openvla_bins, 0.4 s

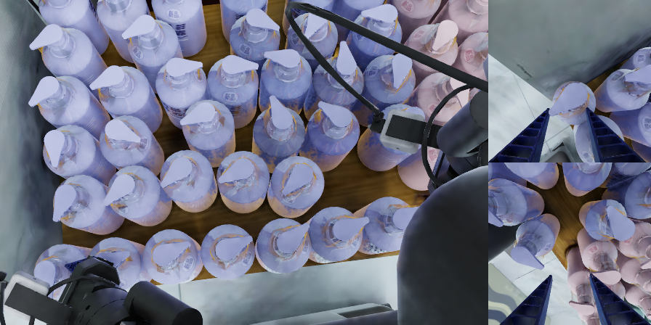R 267 15 744, -1 20 98, 37 -91 19, 53. L -252 169 758, -62 -13 77, 41 -89 18, 51. Camera 978, 0 -20 -98

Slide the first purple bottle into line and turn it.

128 128 128 128 128 128 131 125 131 128 130 137 186 128
